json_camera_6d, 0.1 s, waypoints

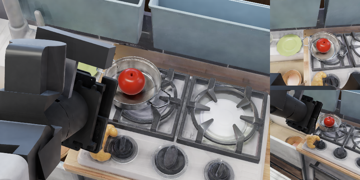R -72 51 599, 27 -19 95, 93 29 -21, 45. Camera 595, 0 -56 -83
{"arm": {"position": [-0.072, 0.051, 0.599], "rotation": [0.240, -0.937, -0.253, 0.933, 0.294, -0.206], "gripper": 0.045}}

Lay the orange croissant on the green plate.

{"arm": {"position": [-0.073, 0.060, 0.601], "rotation": [0.244, -0.942, -0.231, 0.932, 0.294, -0.211], "gripper": 0.045}}
